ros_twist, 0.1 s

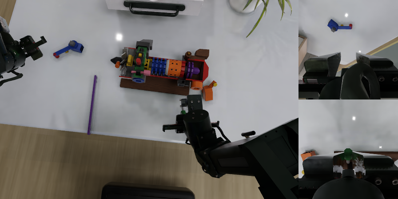R 335 -96 69, 56 17 -81, -13 98 12, 14. L 462 378 211, 55 14 -83, -46 88 -15, 35. Camera 207 12 773, 24 2 -97, 7 -100 0

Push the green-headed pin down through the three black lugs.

right_twist: {linear: {x: 0.014, y: 0.006, z: 0.078}, angular: {x: 0.58, y: 0.73, z: -0.75}}
right_gripper: {position: 0.000}
left_twist: {linear: {x: 0.000, y: 0.000, z: 0.000}, angular: {x: 0.00, y: 0.00, z: 0.00}}
left_gripper: {position: 0.036}
